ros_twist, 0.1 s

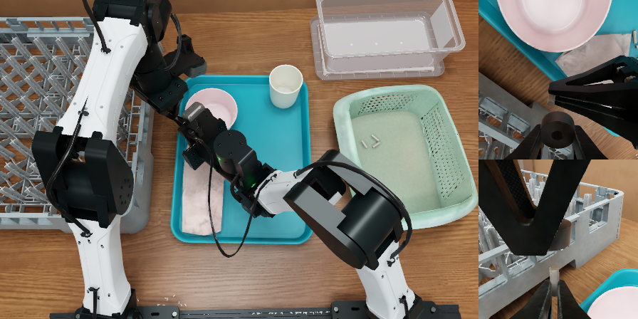R 388 142 109, 70 70 -17, 71 -71 0, 4. L 392 157 158, -13 -11 -99, -70 -70 16, 21. Camera 9 19 868, 36 1 -93, -2 -100 -1

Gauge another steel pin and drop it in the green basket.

right_twist: {linear: {x: 0.000, y: 0.000, z: 0.000}, angular: {x: -0.06, y: -0.06, z: 0.01}}
right_gripper: {position: 0.000}
left_twist: {linear: {x: 0.000, y: 0.000, z: 0.000}, angular: {x: 0.00, y: 0.00, z: 0.00}}
left_gripper: {position: 0.000}
